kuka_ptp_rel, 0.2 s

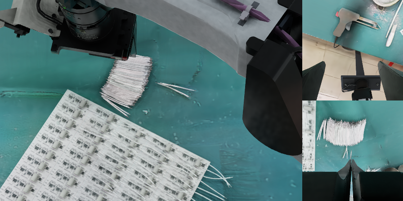R joints 33 137 130 -79 10 -25, 398 -103 84, 14 -11 -98, 83 -52 18, 0. L joints 11 85 112 -87 5 10, 277 353 313, 49 0 -87, -2 -100 -1, 87. Camera 7 34 809, 39 -18 -91, -37 -93 2

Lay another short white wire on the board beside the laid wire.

R: PTP_REL {A1 2.57, A2 0.16, A3 -1.58, A4 1.03, A5 2.06, A6 6.30}
R: GRIP(0.0)
